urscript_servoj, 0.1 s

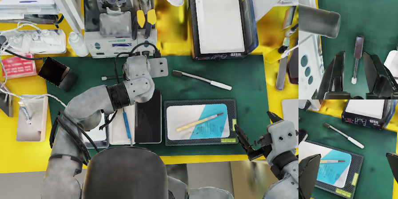R joints 11 -37 -68 -49 15 74 83, 171 -277 183, 74 32 -59, 38 -93 -4, 82. L joints -82 10 -73 25 17 80 -73, 314 25 32, 14 11 -98, -98 -16 -16, 23. Camera 134 -5 854, 12 -3 -99, 3 -100 3
servoj([0.1893, -0.6408, -1.1896, -0.8619, 0.2664, 1.2923, 1.4555]) # right
rq_move(0) # right
servoj([-1.4393, 0.1824, -1.2708, 0.4389, 0.3010, 1.4019, -1.2679]) # left
rq_move(183) # left

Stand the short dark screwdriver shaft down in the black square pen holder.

servoj([-1.4237, 0.1681, -1.2583, 0.4654, 0.2952, 1.3809, -1.2577]) # left
rq_move(184) # left
